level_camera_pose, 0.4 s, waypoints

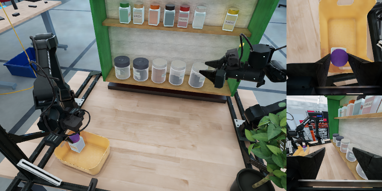R 260 380 608, -84 18 52, 53 0 85, 73. L -290 631 440, 26 96 -9, -34 1 -94, 43. Camera 717, 1 66 75, 100 -1 0
R565595402416518552553500585073 L428658360526596491466501406043

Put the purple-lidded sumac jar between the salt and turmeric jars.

R557605398413517547548499588074 L433639359527596489468498405026
